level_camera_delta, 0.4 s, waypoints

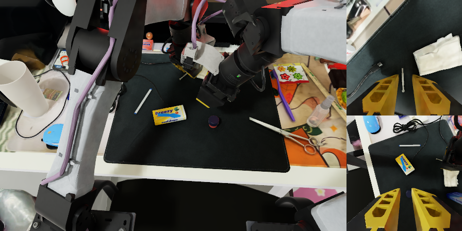R 51 416 353, -50 85 18, 37 2 93, 21. L 24 528 539, 12 98 13, 73 0 -69, 26. Camera 544, -3 81 58, 100 4 0

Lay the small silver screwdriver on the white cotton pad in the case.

R500500500500500500501 L494507496498499501499
